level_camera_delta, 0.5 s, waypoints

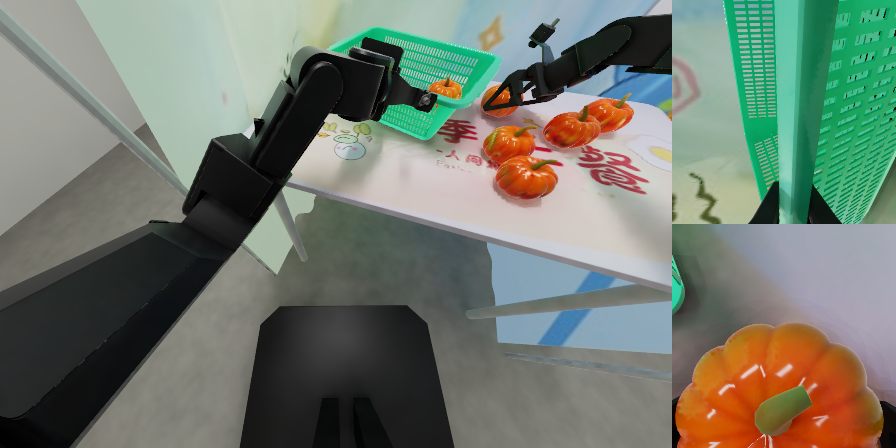R 423 267 506, -36 82 44, 89 16 43, 99. L 94 184 436, 39 32 87, -20 95 -25, 13. Base. Camera 288, 0 87 50, 100 0 0

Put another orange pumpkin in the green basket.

R499497502502500501482 L500500500500500500496 B500500500
